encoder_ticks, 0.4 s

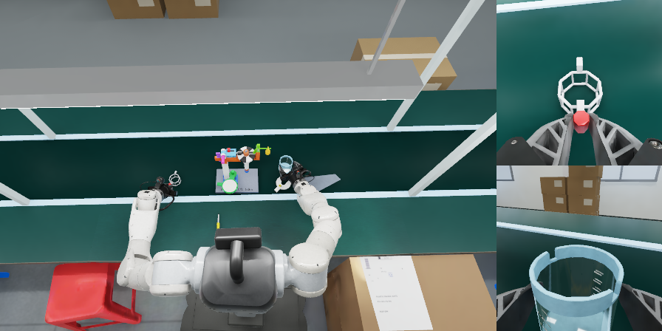R joints -39 -60 -14 -34 92 -34 10, 631 -243 44, 91 33 -25, 34 -94 1, 72. L joints 82 -48 -82 -75 -29 33 -20, 516 382 55, 69 -17 -71, -23 -97 2, 13. Camera -152 -30 1395, 50 0 -86, -2 -100 -1
1609,1362,1883,1659,3100,1663,2161,72,2983,1505,1119,1189,1714,2427,1825,13

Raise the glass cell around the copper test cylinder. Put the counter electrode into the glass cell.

1612,1366,1883,1657,3102,1663,2164,31,2984,1506,1118,1186,1713,2429,1825,0
